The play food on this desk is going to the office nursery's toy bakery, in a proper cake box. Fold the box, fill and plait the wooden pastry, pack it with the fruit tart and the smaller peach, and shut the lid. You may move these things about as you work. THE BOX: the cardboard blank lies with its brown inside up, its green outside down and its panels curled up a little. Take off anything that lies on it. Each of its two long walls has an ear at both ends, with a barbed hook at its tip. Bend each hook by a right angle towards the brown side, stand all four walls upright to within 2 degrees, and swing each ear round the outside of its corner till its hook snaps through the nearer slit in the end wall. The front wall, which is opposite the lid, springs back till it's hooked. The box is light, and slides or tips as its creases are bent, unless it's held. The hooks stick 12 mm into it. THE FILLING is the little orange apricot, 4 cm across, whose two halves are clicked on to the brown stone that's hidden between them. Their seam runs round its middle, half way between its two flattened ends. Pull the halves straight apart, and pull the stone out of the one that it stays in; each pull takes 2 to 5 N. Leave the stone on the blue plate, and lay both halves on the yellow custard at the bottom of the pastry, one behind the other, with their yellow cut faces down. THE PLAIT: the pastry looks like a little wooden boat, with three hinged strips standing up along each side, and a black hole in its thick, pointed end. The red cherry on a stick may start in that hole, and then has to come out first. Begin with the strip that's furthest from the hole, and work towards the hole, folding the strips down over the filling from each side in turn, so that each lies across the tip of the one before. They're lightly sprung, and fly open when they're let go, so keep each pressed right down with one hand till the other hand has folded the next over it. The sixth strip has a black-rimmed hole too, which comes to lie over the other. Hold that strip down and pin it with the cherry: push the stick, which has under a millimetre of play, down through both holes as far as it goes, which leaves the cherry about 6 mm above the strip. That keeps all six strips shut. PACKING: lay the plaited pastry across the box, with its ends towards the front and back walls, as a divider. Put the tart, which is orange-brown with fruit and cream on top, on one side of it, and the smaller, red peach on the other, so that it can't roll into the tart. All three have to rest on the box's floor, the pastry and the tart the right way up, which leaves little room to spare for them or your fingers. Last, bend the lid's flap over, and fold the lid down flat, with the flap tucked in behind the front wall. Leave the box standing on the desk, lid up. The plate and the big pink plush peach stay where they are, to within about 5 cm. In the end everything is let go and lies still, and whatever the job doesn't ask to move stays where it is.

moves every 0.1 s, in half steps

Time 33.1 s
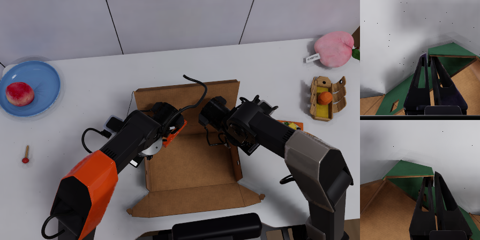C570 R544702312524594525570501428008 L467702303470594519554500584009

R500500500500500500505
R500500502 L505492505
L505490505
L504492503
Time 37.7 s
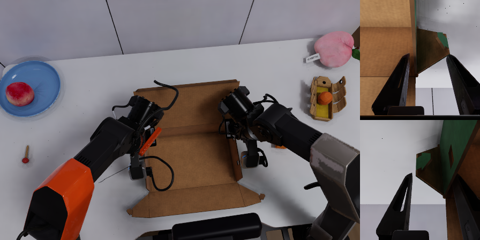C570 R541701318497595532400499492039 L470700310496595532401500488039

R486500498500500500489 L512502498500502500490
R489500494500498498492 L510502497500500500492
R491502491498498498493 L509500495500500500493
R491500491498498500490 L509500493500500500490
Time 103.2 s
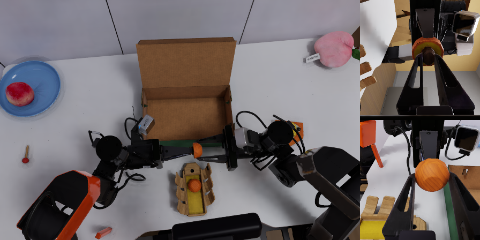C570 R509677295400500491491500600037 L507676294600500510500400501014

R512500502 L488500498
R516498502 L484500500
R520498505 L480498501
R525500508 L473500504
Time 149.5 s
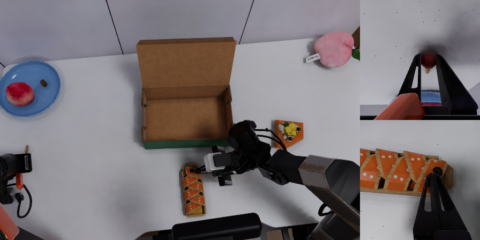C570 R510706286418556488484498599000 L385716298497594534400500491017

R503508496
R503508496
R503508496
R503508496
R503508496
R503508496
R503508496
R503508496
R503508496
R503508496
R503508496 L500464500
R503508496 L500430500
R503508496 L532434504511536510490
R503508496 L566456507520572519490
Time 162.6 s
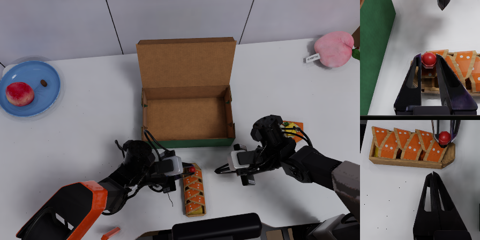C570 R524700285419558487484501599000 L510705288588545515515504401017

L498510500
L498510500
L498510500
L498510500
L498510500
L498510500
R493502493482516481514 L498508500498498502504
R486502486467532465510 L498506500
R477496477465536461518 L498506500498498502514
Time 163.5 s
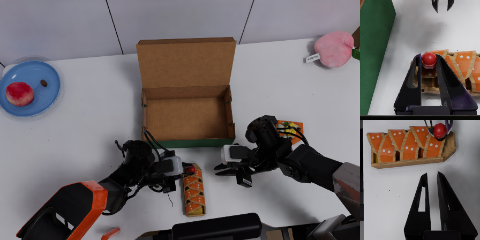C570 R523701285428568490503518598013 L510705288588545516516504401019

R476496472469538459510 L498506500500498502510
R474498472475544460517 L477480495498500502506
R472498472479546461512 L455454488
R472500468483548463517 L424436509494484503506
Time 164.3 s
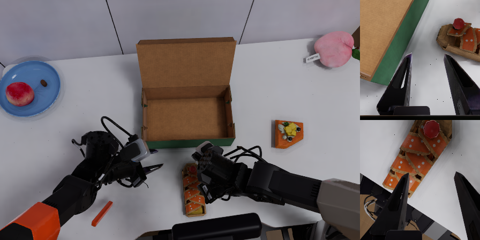C570 R516699279467593518583519553053 L484694295575558533544493411039

R469508463516558486512 L391440555493454507507
R469508463521556495517 L389444555493452507510
R469508463526554502512 L387446555495452505506
R474510468523540507512 L387452555495452505509
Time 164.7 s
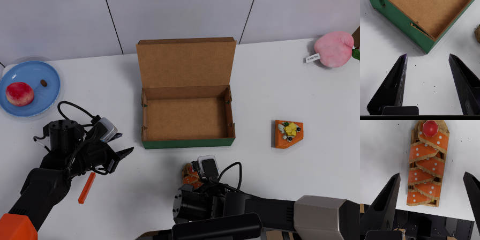C570 R511699275481588543598515514073 L462687305557566549571490430050

R478512471519524507506 L385458555493450505506
R490508482510512503500 L385464555493450505510
R496506487 L383472556493450507507
R499504494 L383478556493450505509
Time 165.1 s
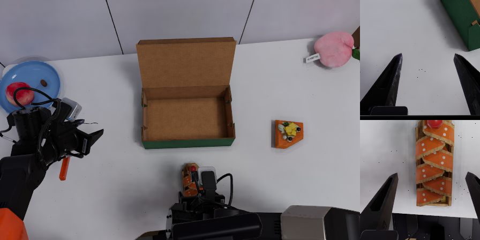C570 R509700272482585550598517507077 L440684315535573559591490459062

R499502496 L385482555493450505506
R499502496 L384488552493450505509
L385492555495450505507
L385498555495450505510
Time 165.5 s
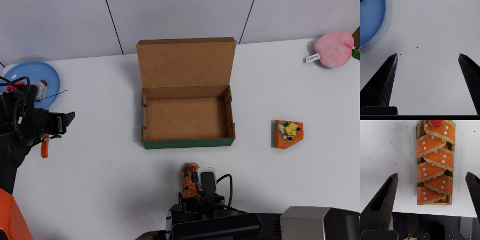C570 R509700272482585550598517507077 L417684324509579561600493494074

L388502553495452505507
L386508553495452505509
L388512553495452503506
L390518553497452504509
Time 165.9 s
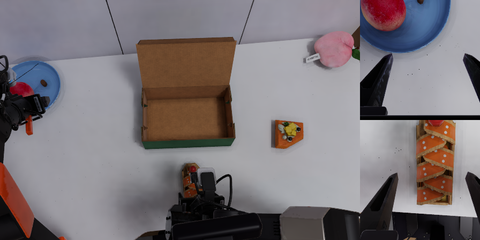C570 R509700272482585550598516507077 L395689334486582555596497529085

L390520553497454506507
L413518544497464506507
L434516535501474504500
L469502520504488501500
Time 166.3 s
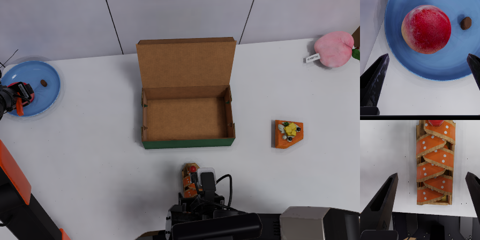C570 R509700272482585550598516507077 L380695340472584546587501550092

L488488510506496501500
L499480506506500501500
L501480506506500501500
L501480506506500501500
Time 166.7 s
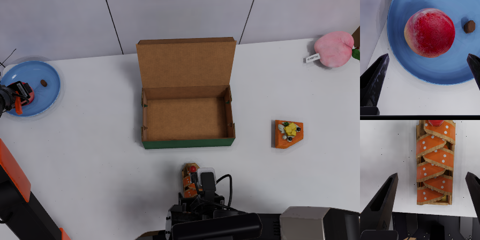C570 R509700272482585550598516507077 L378695341471584546586501551092

L501480504506500501500
L502484502
L502488502
L502494502
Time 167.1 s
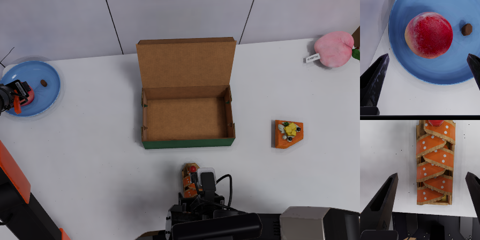C570 R509700272482585550598516507077 L378693341471583548586501551092

hold
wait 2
R501536508495500481500 L497520510
R501570518487500462500 L493540519
R499574522490500468500 L493556523
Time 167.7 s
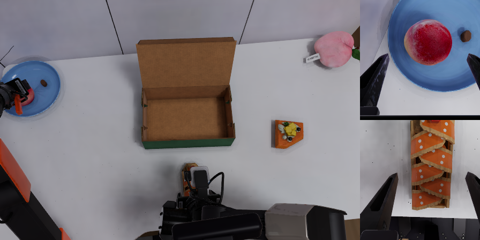C570 R509706273493588546600504508077 L377695344470582549586500551092

R497560524496502485500 L493568521496502497500
R499542520 L493556519
R499532520 L494542515
R502520512 L492534515
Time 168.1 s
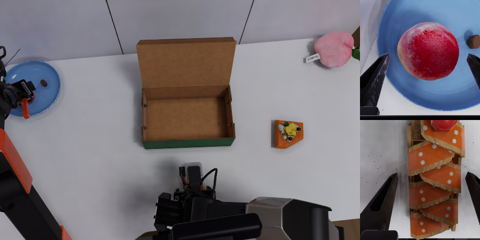C570 R509714276496589545600500507077 L376704347471582549586500551092

R503510506 L492534515
R502502502500502500493 L495524509498502500493
R499502504500500500493 L499512504498502500493
R500502502500500500486 L500504502498500500486
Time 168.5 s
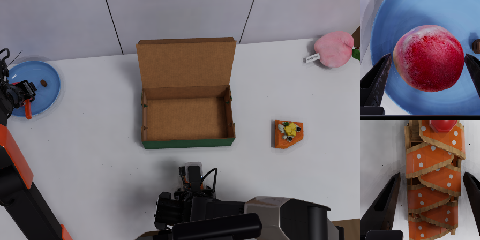C570 R509714276497589545600500507070 L375708349472583548586500551084

R500500502500502500486 L500502502500500500486
R500500502500500500486 L500502500500500500486
R500500502500500500486 L500506498498500500486
R500500500500500502486 L500504500498500500486
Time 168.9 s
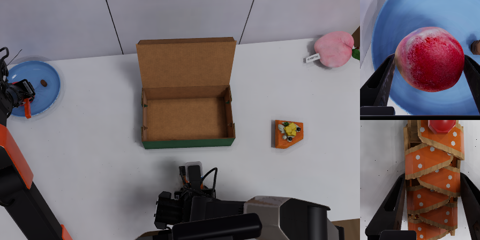C570 R509714277497589545600500507057 L375707349472583549586500551075

R498500502500500502493 L500502500500500500486
R498500502500500500493 L500504500500500500493
R498500502500500500493 L500502500500500500493
L500502498498500500493
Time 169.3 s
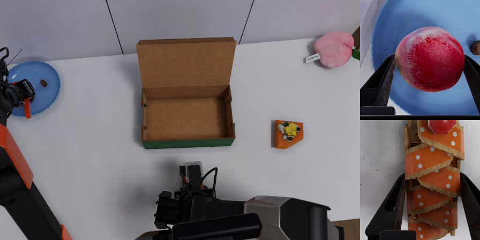C570 R509714277497589545600500507057 L375707349471583549586500551075

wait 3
R500476500
R500450500
R498418500499500522490
R492398499498500544490
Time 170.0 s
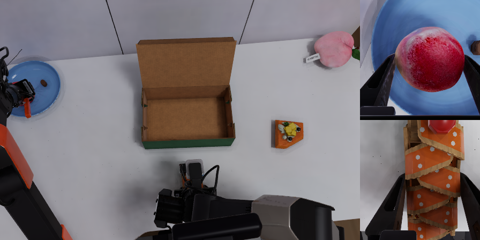C570 R508708276492590543600505507057 L375707349472583549586500551075

R498400500498502554490
R502414502498502554490
R506428501497500550490
R508432501497500548490
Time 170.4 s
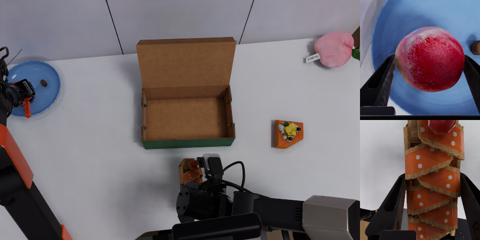C570 R507695276464584540593537506057 L375707349472583548586500551075

R487442535500502528490
R468452570503504508490
R456468597502506498490
R459486601501504492490
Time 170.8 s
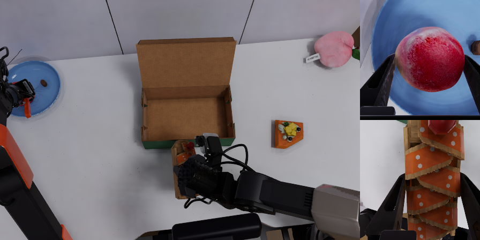C570 R502687288459581541590542506057 L375707349472583548586500551075

R471496605501504492490
R475496608501506494490
R489500609499506492490
R492504612499504494490
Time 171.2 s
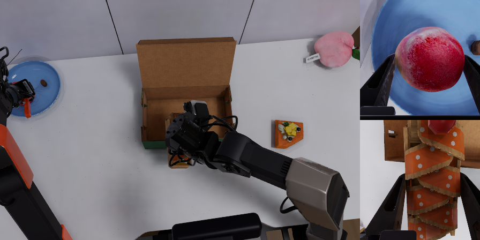C570 R498686308464584541593537506057 L375707349472583548586500551075

R504510612501506494490
R513514611501506494490
R518514587499504496490
R517510569
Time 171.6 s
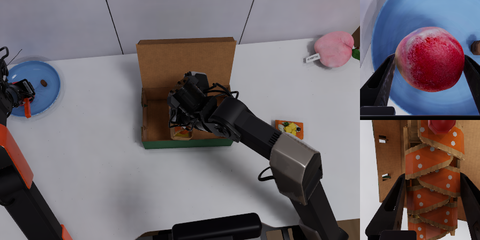C570 R500689326467585542594534504057 L375707349472583548586500551075

R509504534
R502496512
R500492500
R499488496
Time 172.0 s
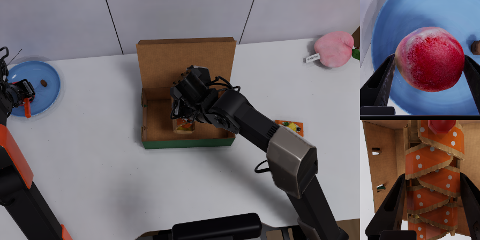C570 R502690330468585541594534503057 L375707349472583548586500551075

R497488495
R499488496
R499492496
R498494498
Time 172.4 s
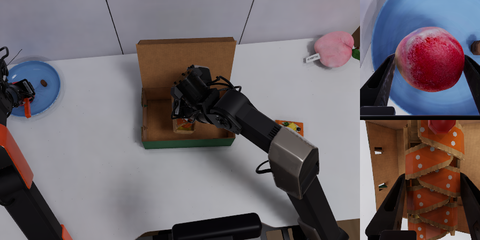C570 R502689329468585542594534503057 L375707349472583548586500551075

hold
hold
R500504498
R500504500
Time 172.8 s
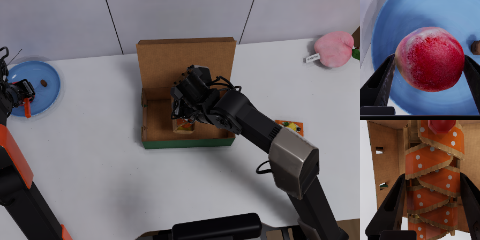C570 R502689329468585542594534503057 L375707349472583548586500551075

hold
hold
hold
hold
R495506495500502498490
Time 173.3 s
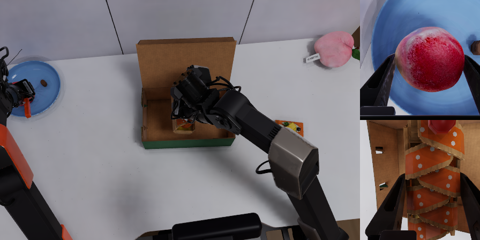C570 R501689329468585542594534503057 L375707349472583548586500551075

R489512492
R491518493499502494490
R497522495499500492490
R498530500499500490490
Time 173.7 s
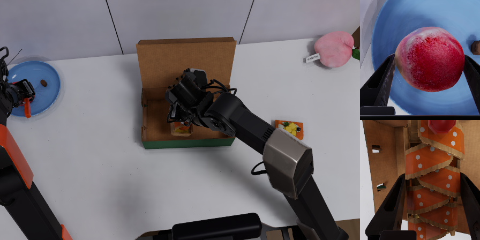C570 R500692329471586542595531502057 L375707349472583548586500551075

R500536500502500488490
R500554498501500480490
R500566498502500474490
R499550496499498480490
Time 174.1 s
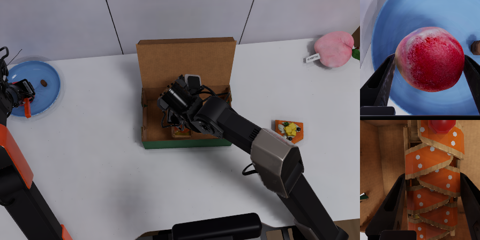C570 R501700329482588544598519502057 L375707349472583548586500551075

R497548495498498484490
R500544500500500484490
R500540500502500486490
R500538498499498490490
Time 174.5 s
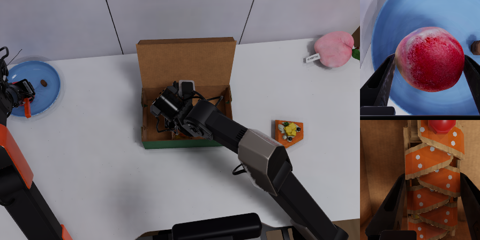C570 R500707329490589544599511502057 L375707349472583548586500551075

R500532498499498492490
R502526498501500494490
R500522498
R503516496501500496490
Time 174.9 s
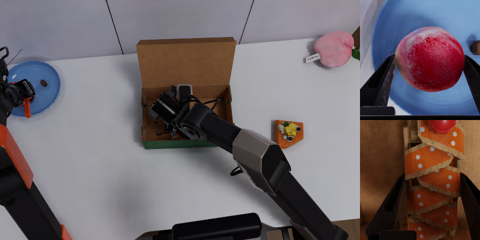C570 R501712328492589544600507503057 L375707349472583548586500551075

R502512498501500494490
R500512500501500494490
R500518500499500492490
R502516498499500494490
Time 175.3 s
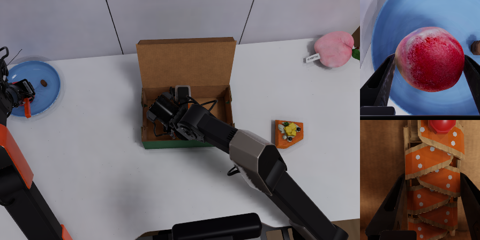C570 R500713329495589545600504503057 L375707349472583548586500551075

R502510500
R502508498
R502506498
R502506498
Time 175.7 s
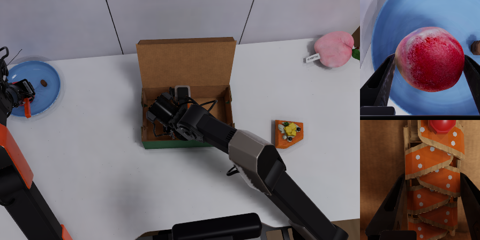C570 R500714329495589545600504502057 L375707349472583548586500551075

R502506498
R502506498
R502506498
R500504498
hold
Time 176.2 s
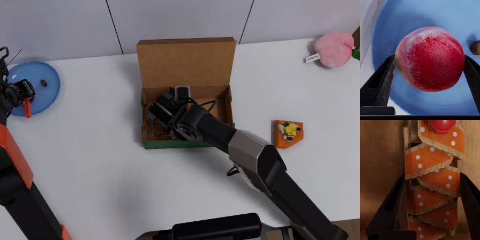C570 R500714329495589545600504502057 L375707349472583548586500551075

hold
R500504498
hold
R500502500500500498514
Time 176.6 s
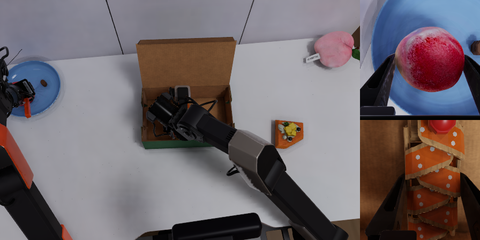C570 R500714329495589545600504503058 L375707349472583548586500551075

R500502500500500498512
R500502500500500500509
hold
R500496502
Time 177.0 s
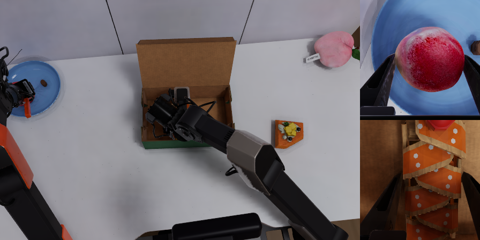C570 R501715328496589544600503503068 L375707349472583548586500551075

R500494502
R500470502501500508500 L500480500
R500448502498500516500 L500460500
R500418502498500526500 L500436502
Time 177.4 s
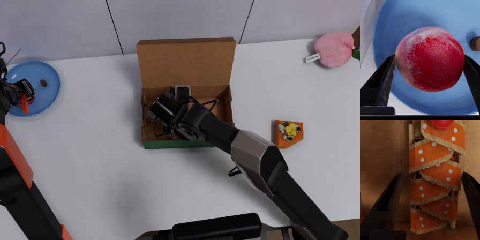C570 R499710327490590543600509504068 L376705348473585546586500551075

R503402506500502530500 L499418508506502503490
R503394506501502536500 L542424500504524501490
R503396506498502540500 L586440490500546498490
R553426499497504520500 L616456478497558495490
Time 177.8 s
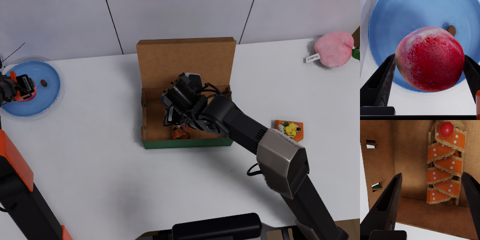C570 R500693327471586541595531503068 L385695347483585550595500532075

R598454496498506500500 L622456479499560496490
R623478487495506489507 L620460477501558494490
R623480487495506489507 L620462479501558494490
R625482487495506489508 L620466477503558494490
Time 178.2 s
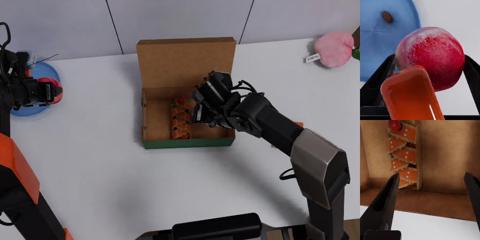C570 R520691325478590538597524500075 L409689343508586550599496491075

R625486487495506489505 L620468479505558495490
R623494487495508489506 L620470477505558495490
R623500487495508489500 L623472475507558493490
R621504485493506489506 L622476477507558491490
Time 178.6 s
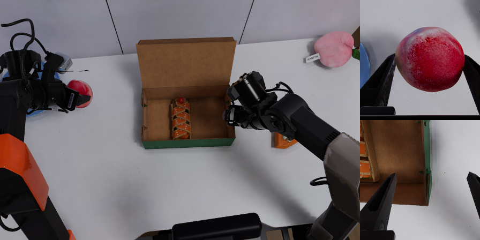C570 R542692322487593534599515497081 L432686338532584543587492452075

R623508485493508489500 L622476477509558491490
R621514487495508489506 L622480477511558491490
R621518485495508489500 L624484477512558490490
R619522485493508489506 L622488477512556488490
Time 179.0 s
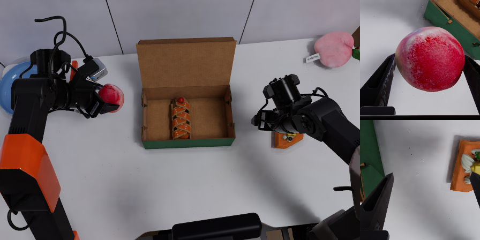C570 R564695319496595530600506495088 L455683333553579531560491421075

R619524485493510489500 L622492477512554488490
R596522489497508492500 L622494477512554486490
R576520491497508494500 L625496475514554484490
R541512494499506496500 L600498482512542488490
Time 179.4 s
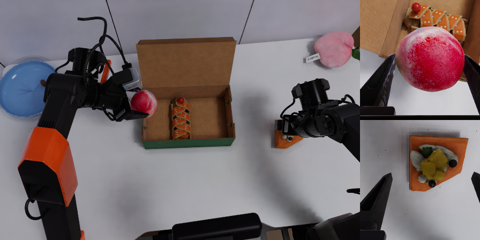C570 R580699317502596527600500492091 L478683329569571515528493404075

R519504497 L575500484509532491490
R504500501 L539496493507516495490
L514494500505506497490
L504492501
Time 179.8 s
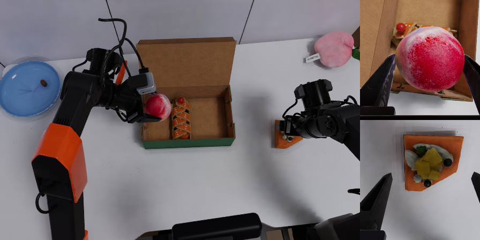C570 R581700317503596527600500491091 L486684327572569508517494402075

L502490502
L500490502
L500490502
L500494500
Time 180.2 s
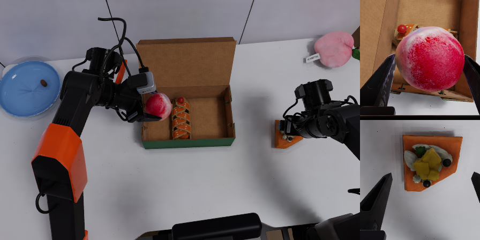C570 R582700317503596527600500491091 L486684327572569509517495402075

hold
hold
hold
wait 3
R501530496500504500500 L498502500499500504490
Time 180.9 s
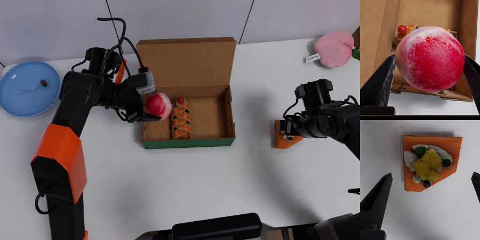C570 R582700317503596528600500490091 L486683327572569509517496401075

R501560490500508502500 L494502499499498508490
R501562482498506500500 L496502499499498506490
R499548490 L498510500498500512490
R498536500 L500518500497500518490
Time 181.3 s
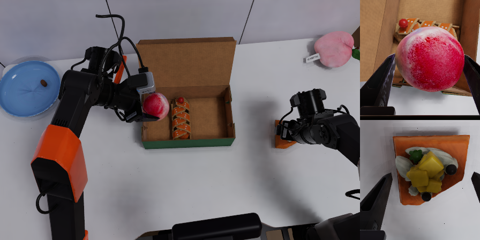C570 R582709316504596529599500486091 L484684327567573510518497402075

R499534506 L504528501497500520490
R499536504 L504536499495502520490
R500526502 L502550498495502523490
R500514498 L502562500496500528490
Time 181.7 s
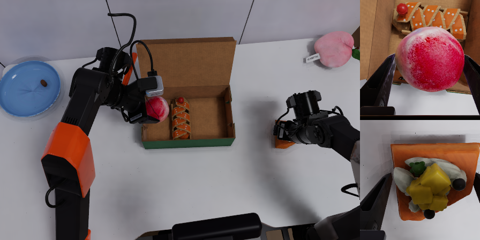C570 R582714317504596528599500487091 L484691328555583509519499402075

R500506498 L505562497496500530490
R500502498 L507556495494502525490
L505542497495502520490
L502534498496500514490
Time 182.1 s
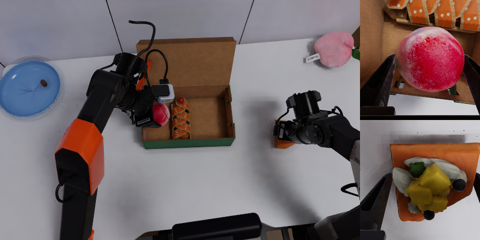C570 R582714317504596528599500487091 L484700327542591507518500402075

L502528498496500512490
L502524498499500510490
L502524498497500510490
L503518496497498508490
